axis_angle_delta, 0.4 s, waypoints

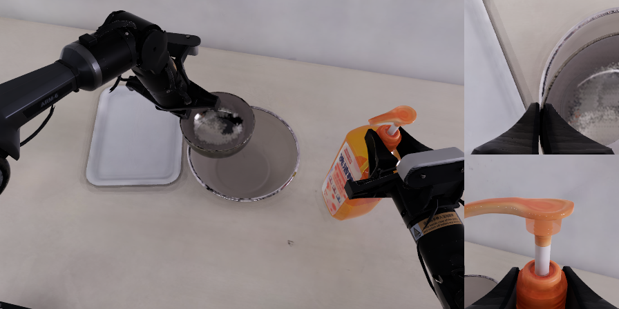R 351 -208 267, 92 39 -10, 39 -92 -1, 34. L 416 115 157, 23 -13 -96, -15 -98 10, 5. Camera 18 -56 730, 49 10 -87, 20 -98 0

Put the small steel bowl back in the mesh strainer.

right position: 0.0 0.0 0.0; gripper: 0.0
left position: 0.4 -4.6 -3.6; rotation: -0.25 -0.23 -0.94 4.4; gripper: 0.0
